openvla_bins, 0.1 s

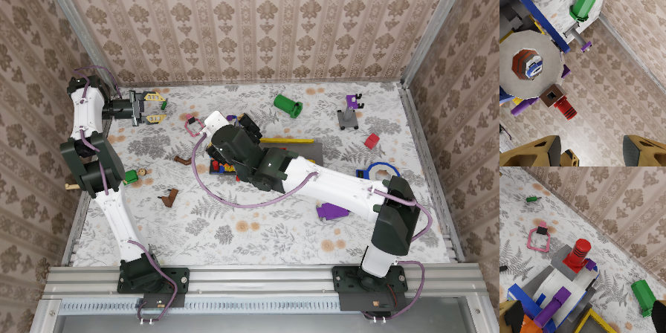R -55 -91 819, -30 -54 79, 75 -64 -16, 79. L -262 -174 941, 94 -10 33, -4 -98 -18, 39. Camera 948, -3 -49 -87

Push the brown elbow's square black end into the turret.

128 128 128 128 128 128 218 127 128 129 127 128 128 109
